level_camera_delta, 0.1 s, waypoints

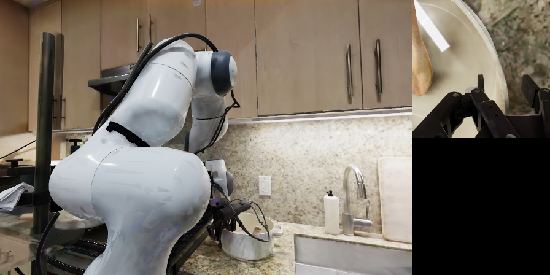R 70 405 831, 12 99 8, -83 14 -55, 50. Camera 460, 0 -3 100, 100 2 0

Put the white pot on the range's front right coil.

R502509507500502500450
